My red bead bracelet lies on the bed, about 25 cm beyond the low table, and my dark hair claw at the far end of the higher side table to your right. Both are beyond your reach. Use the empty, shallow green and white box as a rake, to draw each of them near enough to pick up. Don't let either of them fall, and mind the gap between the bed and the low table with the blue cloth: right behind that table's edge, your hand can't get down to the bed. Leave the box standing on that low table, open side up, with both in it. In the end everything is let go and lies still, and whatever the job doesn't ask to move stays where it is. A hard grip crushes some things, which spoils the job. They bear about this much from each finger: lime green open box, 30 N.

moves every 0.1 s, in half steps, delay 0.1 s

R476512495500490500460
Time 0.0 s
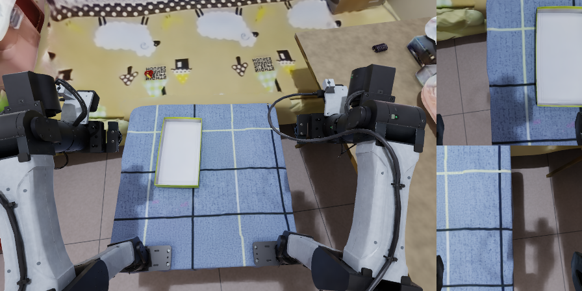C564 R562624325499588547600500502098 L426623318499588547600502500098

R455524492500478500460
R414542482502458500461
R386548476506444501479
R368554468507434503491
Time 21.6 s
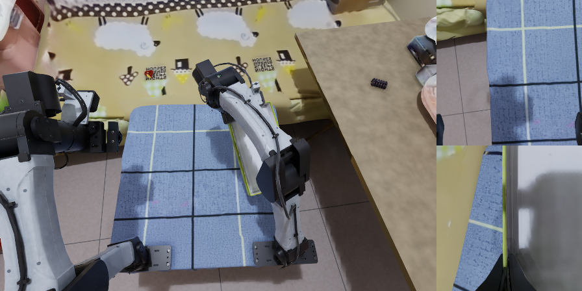C564 R515660360541585534531522408002 L426623318499588547600502500098

R421656475459490482500
R434646478471496488500
R447634483482502492500
R470602494493506497500
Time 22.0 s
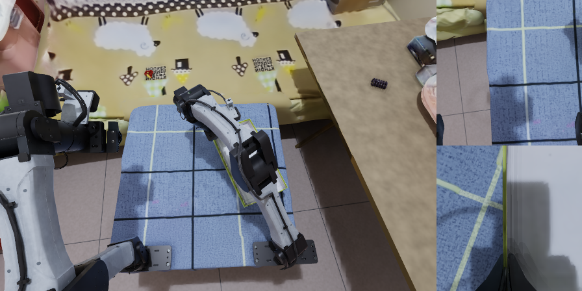C564 R503683354546587519540498408002 L426623318499588547600502500098

R488582503500508498500
R500564502500508498500
R506560499497508495500
R508550498497506495500
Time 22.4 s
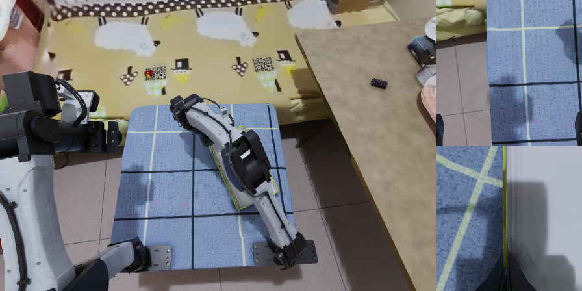C564 R501690354545587519540499408002 L426623318499588547600502500098

R506544499499506494500
R508536498499506494500
R506532499499506496500
R506532501499506496500
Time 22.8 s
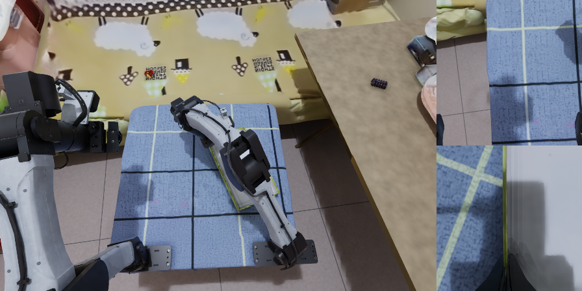C564 R501691354546587519540499408002 L426623318499588547600502500098

R504530501499506496500
R506526501499506496500
R504518501
R501506504
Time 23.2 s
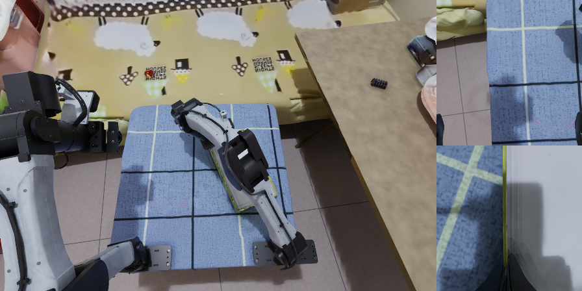C564 R502695353547587517538497407002 L426623318499588547600502500098

R503498503
R501498504
R501498504
R501498504
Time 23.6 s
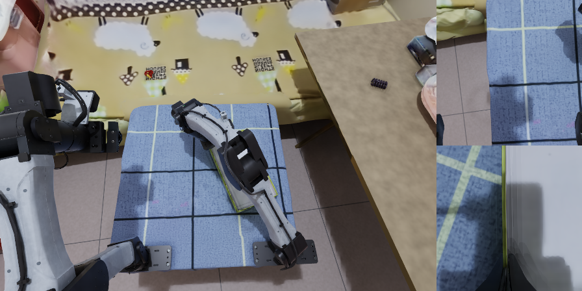C564 R502695354548586517537498407002 L426623318499588547600502500098

R501498504
R501498504
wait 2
R498498502500500500540 L500500500500500500460
R498498502500500500540 L500500500500500500460
R497500503500498500540 L500500500500500500461
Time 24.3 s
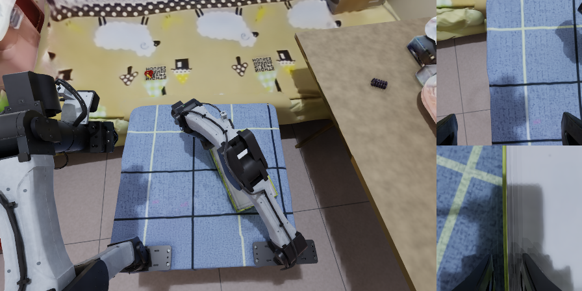C564 R502695354548586517537498407032 L426623318499588547600502500068

R498500500500498500529 L500500500500500500479
R500500500500500500517 L500500500500500500490
hold
hold
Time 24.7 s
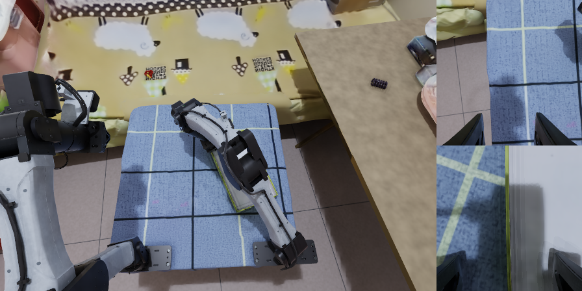C564 R502695354548586517537498407070 L426623318499588547600502500039

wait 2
R500480498500496500500
R501458496
R505418493502490498500
R505380493506486499500
R524350499510480500500
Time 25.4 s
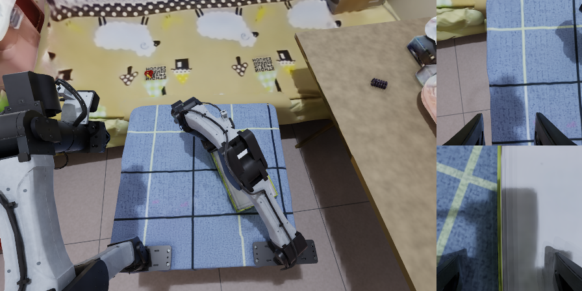C564 R504691352551585515538493408070 L426623318499588547600502500039

R544328505515476503500
R582332508515472501500
R618354504509472494500
R639376508506470488500 L521514510500510500500
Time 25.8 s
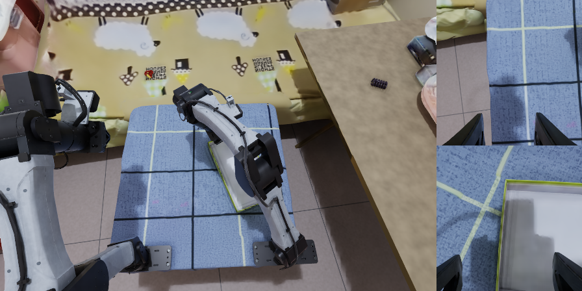C564 R512667354546584528548503412070 L426623318499588547600502500039

R643386505503468487500 L543528519500520500500
R637386500501464485500 L580554536500536498500
R635384499501464485500 L606570544500548498500
R633384497501462485500 L621580547500556498500
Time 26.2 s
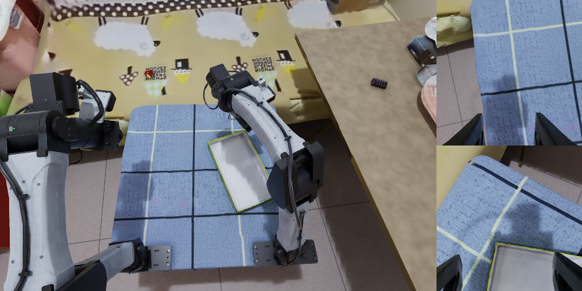C564 R532652357546582535556505417070 L434629323504588547599502488039

R633390497498462484500 L625584546498558498500
R632398495498460484500 L625592548495560497500
R629406498497458488500 L627596547493560497500
R630420502498456490500 L627596547493562497500
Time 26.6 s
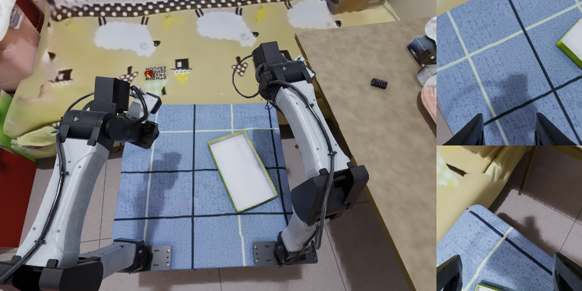C564 R559634360547577544566503425070 L457644334521587544589502454039

R629430510500456492500 L629592545496564499500
R629446516503456493500 L629592545496564499500
R627458519503454495500 L630594543496566499500
R624474522503454495500 L631588547497566497500
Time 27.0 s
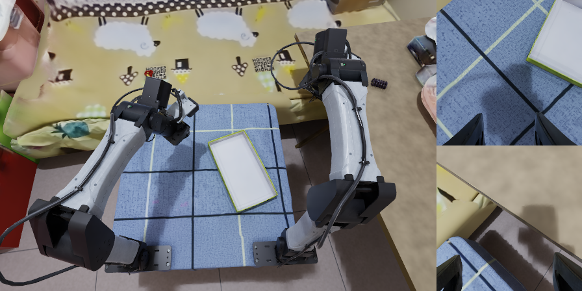C564 R583628363545575549573501431070 L475658342532588534573500431039

R622486532505454495500 L633572556503566493500
R620508541501454496500 L614548550507558492500
R619518545500456498500 L595534540507550492500
R621512545503456497500 L559510526507532492500
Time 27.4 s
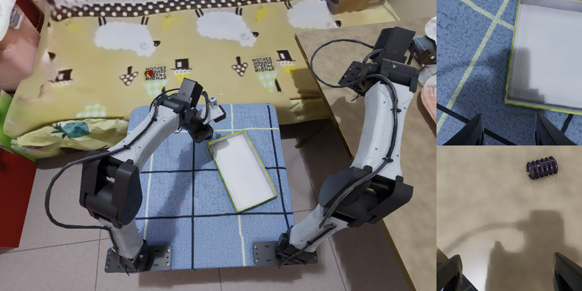C564 R610627366542572555580500440070 L493673349540589520549497413039

R621502547507456496500 L536494515507520492500
R595496540509460496500 L520488508505510493500
R567496534508464498500 L516488509505508493500
R522492524506470499500 L516488509503506495500
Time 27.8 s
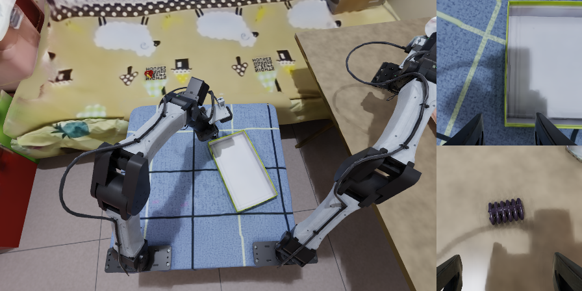C564 R634631371537572560586499449070 L497675351543589517541498409039

R494484520508476498500 L514488509503506495500
R480482511506482501500 L512494506
R481480508506486501500 L508502498
R483482506507488503500 L503504497
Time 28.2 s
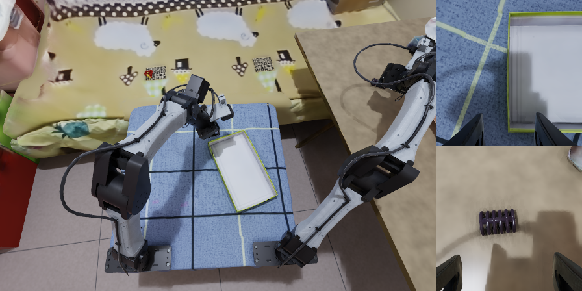C564 R638631373534570563589498455070 L499673352545587517538499408039

R483488506505488503500
R484490503505490503500
R488490503502494502500
R492492500
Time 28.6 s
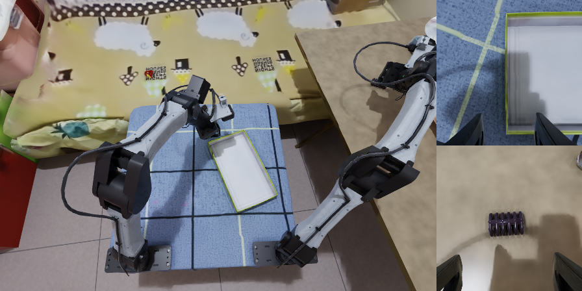C564 R636631374529570565591500459070 L499674352546587517538498407039

R498492498
R502496498
R502496498
R500496500
R500496500
R502496498
R502496498
R502496498
hold
R502496500
hold
R500496500
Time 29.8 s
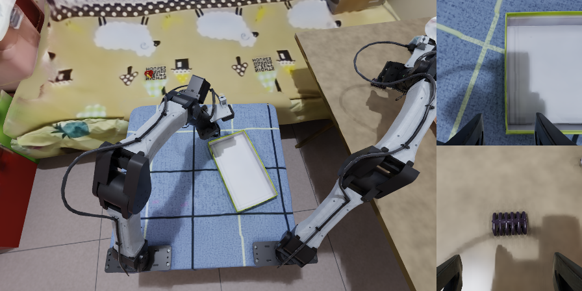C564 R635630374529570566591500459070 L499674352545587517538498407039

hold
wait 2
L506526507
L509550512
L511574512
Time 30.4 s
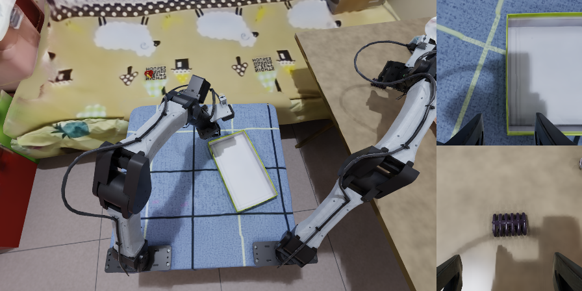C564 R635630374529570566591500459070 L500674353546587518538499407039

L508590500495502503500
L501576487491502504500
L498570484491502504500
L497562484495500503500
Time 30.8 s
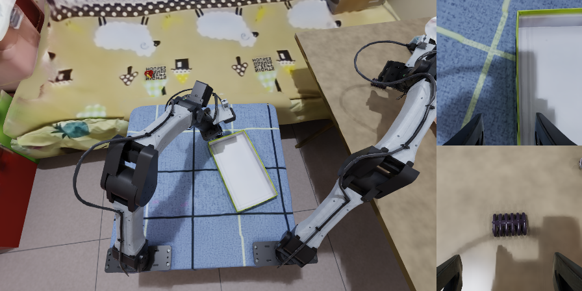C564 R635630374529570566591500459070 L502683356547587519537500407039

L497562484
L493556479493500504500
L494550481493500504500
L494546483493500504500
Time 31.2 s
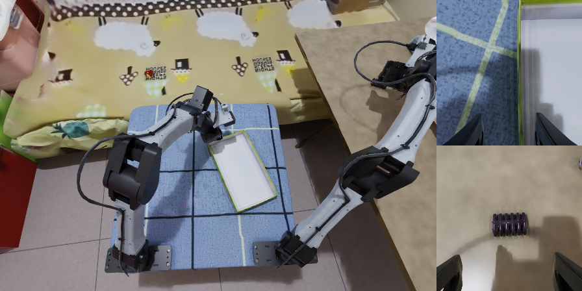C564 R635630374529570566591500459070 L502688356547586519537500407039

L497546484495500503500
L494548483493500504500
L494548481493500504500
L494546481493500504500
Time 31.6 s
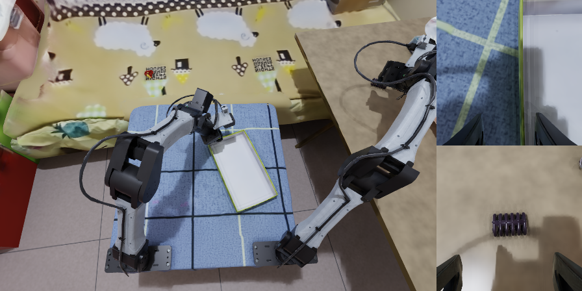C564 R635630374529570566591500459070 L502691356547586519537500407039

L494544481493500504500
L494538481495500503500
L494534483495500503500
L494530481495500503500
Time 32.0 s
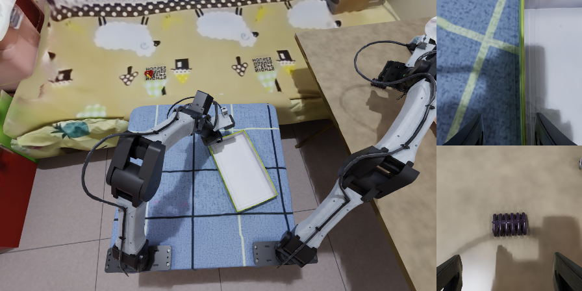C564 R635630374529570566591500459070 L502693356547586519537500407039

L494526483495500503500
L494526483495500503500
L494526483495500503500
L497522486
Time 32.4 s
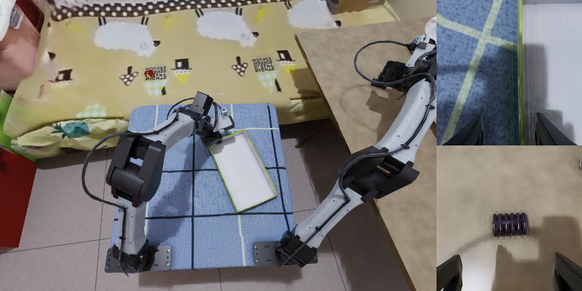C564 R635630374529570566591500459070 L501695355546587518537500407039

L498514492
L499506496
hold
hold
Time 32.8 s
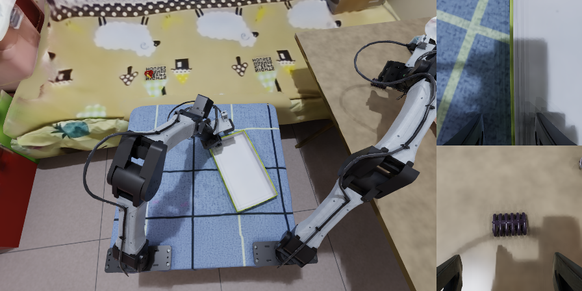C564 R635630374529570566591500459070 L501697354546587517537499407039

hold
hold
L500500500500500500467
L500500500500500500467
L500498500500500500487
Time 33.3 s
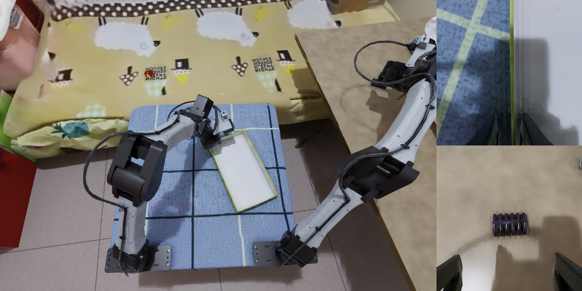C564 R635630374529570566591500459070 L501697354545587517537499407002

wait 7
L498490500
L498480500
L500460502
L501438504
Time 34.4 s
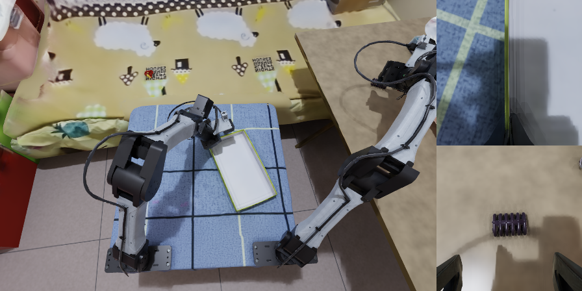C564 R635630374529570566591500459070 L501697353545588515537497407002

L484400549517488486500
L470364595534476470500
L453332629551468460500
L438316637554464457500
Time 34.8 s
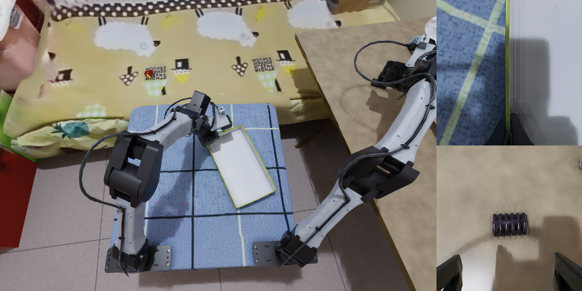C564 R635630374529570566591500459070 L496689362548583528545504411002

L438320625556468459500
L441330613555472463500
L438336606559474469500
L433336603561476472500
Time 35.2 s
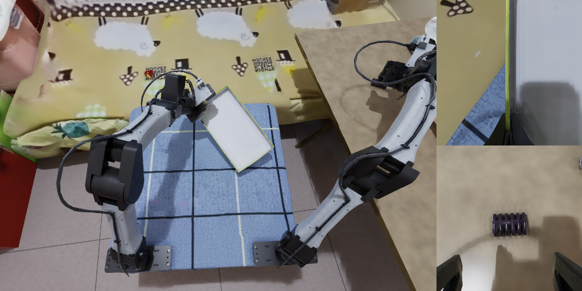C564 R635630374529570566591500459070 L486669385552560561561523425002

L424332599569478480500
L417332596573478488500
L410338592578478499500
L406348593580476509500
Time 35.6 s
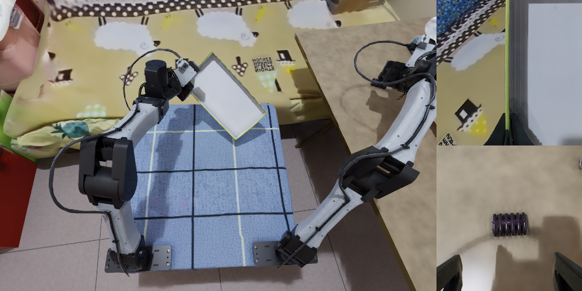C564 R635630374529570566591500459070 L476649400548530582570542443002

L403376587579472521500
L399400582574468531500
L397418572570464540500
L395422564570458546500
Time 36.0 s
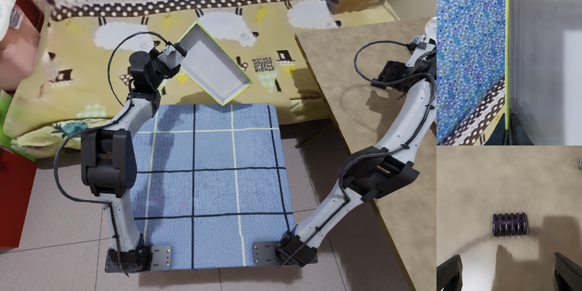C564 R635630374529570566591500459070 L463631414537495593570567476002

L393430553567452553500
L394440546562448556500
L391460543555442562500
L388474539549438563500
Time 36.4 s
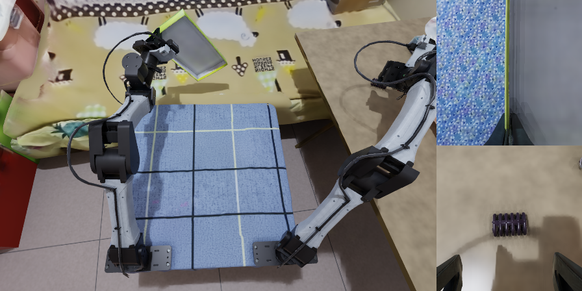C564 R635630374529570566591500459070 L447624424521467592547586520002

L385492534540432567500
L382506530534428568500
L377522529522424569500
L374536530511422569500
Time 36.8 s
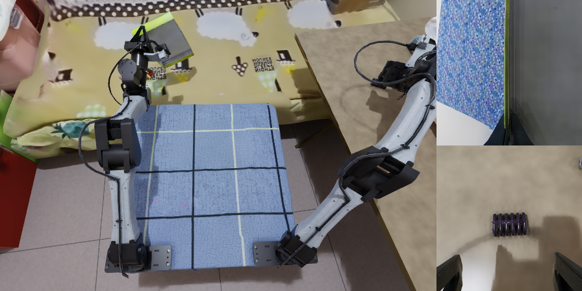C564 R635630374529570566591500459070 L432631431506457590507590542002

L386536523501432559500
L402530518496442548500
L434500507501462531500
L461472499506476517500
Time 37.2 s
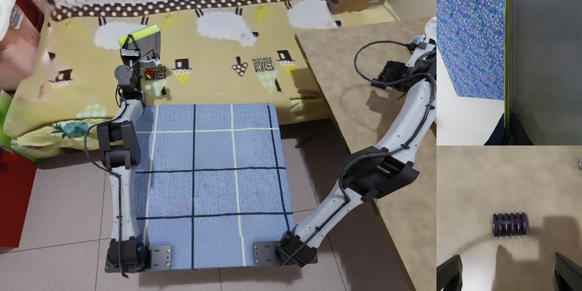C564 R635630374529570566591500459070 L419642435493462592474590535002

L476458493508488508500
L482456494512492506500
L484456493511494504500
L484456493511494502500
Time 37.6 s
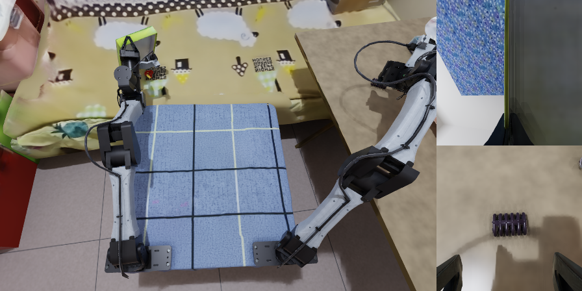C564 R635630374529570566591500459070 L417642435490461592467588534002

L484468493508496500500
L487478495
L489484496
L495488497
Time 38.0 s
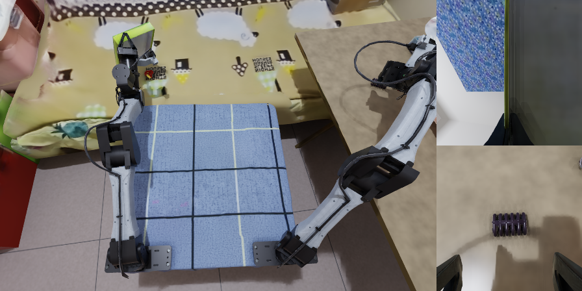C564 R635630374529570566591500459070 L415638435488459590466587535002

L500494498
L504498499
L504498499
hold
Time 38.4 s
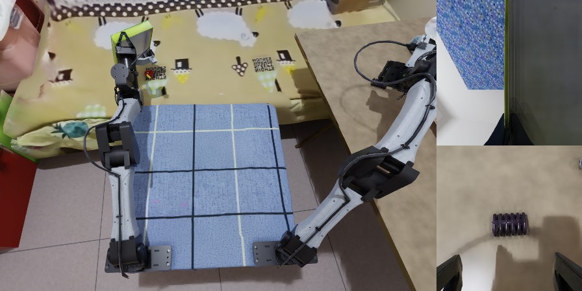C564 R635630374529570566591500459070 L414638434488458590466587536002

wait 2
L500506502
L499512504498500498500
L499514506
L497520507495500497500
L496530509495500497500
L494538512493500495500
L492542512491500496500
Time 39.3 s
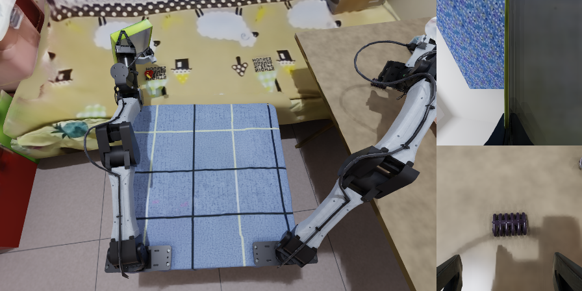C564 R635630374529570566591500459070 L414637435488457590466586537002

L490544512490500494500
L492538510493500495500
L490538510495500495500
L488540511492500493500
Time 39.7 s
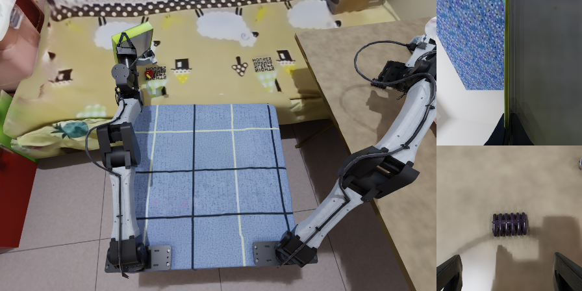C564 R635630374529570566591500459070 L414640435488459590467587535002

L488540511492500493500
L488540509493500495500
L489540507495500497500
L491540506495500497500
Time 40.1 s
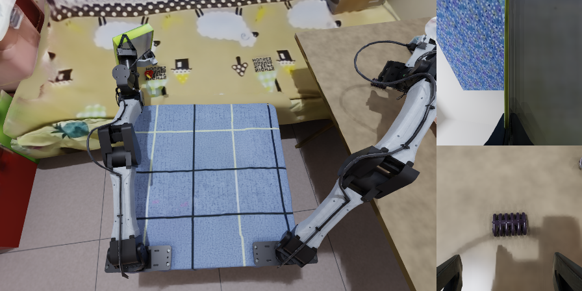C564 R635630374529570566591500459070 L414642436488460591468588534002

L493542504
L493538504
L495536503
L495540503
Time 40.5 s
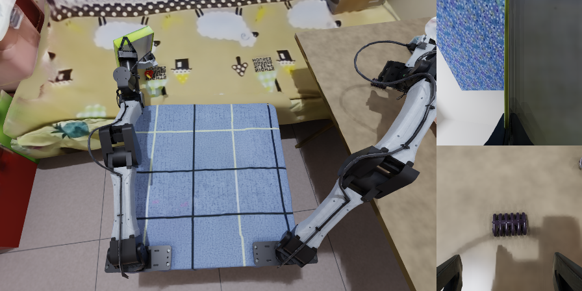C564 R635630374529570566591500459070 L413645437487461591468588534002

L495540503
L495536503
L494536501
L494534501
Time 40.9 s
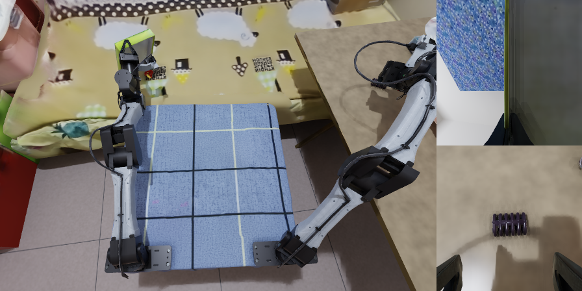C564 R635630374529570566591500459070 L413648437487461591468589534002

L494536501
L493542504
L493544504
L493546504495500497500
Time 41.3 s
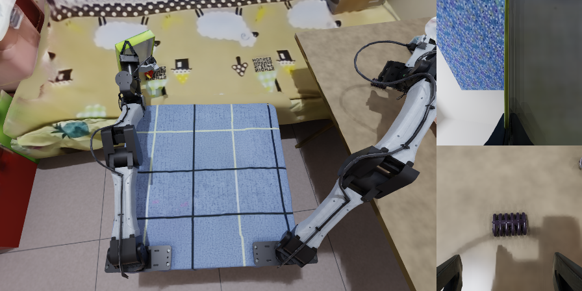C564 R635630374529570566591500459070 L413649436488460591468588535002

L500500500500500500500
L500500500
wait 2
L500494498495502497500
L499484496491504496500
L507484478488514494500
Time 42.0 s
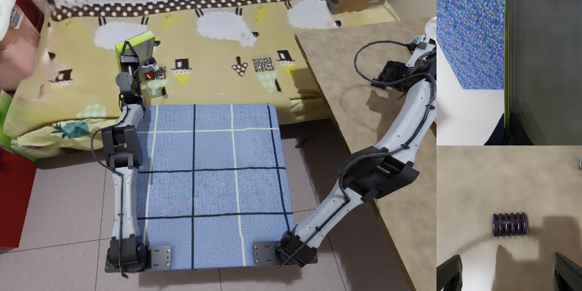C564 R635630374529570566591500459070 L413649436487459591468588535002

L518480459490522494500
L523478446492530493500
L528480442492534493500
L532480440492536493500
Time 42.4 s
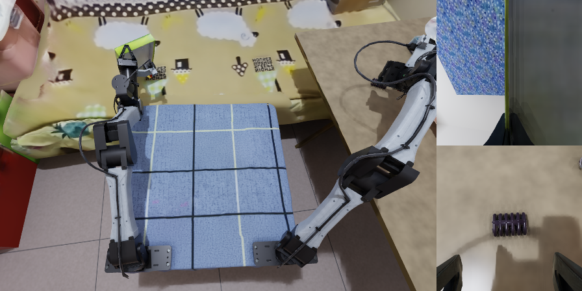C564 R635630374529570566591500459070 L414649430493464593472590533002

L533480437492538493500
L532482440490538494500
L529482444492534493500
L526484451493530495500
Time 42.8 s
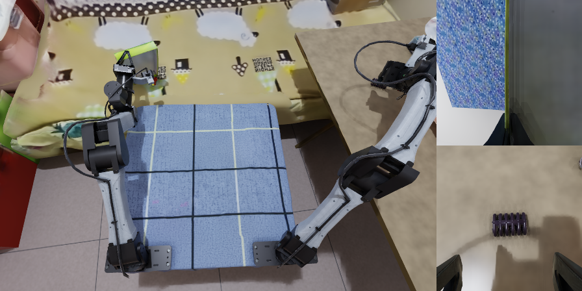C564 R635630374529570566591500459070 L417647420507467594480592534002

L523486466495524495500
L518486471495520495500
L516486472495518495500
L514486470495518495500
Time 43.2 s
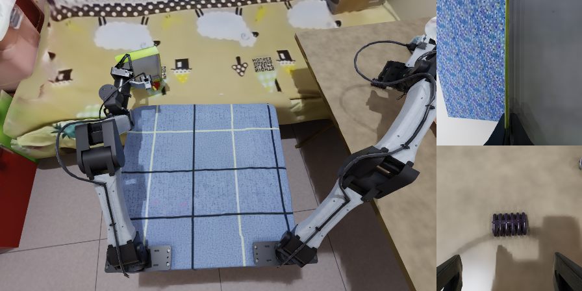C564 R635630374529570566591500459070 L419647416515469594484593534002

L514486470497516497500
L512486471497516497500
L512486471495514497500
L510486473495514495500
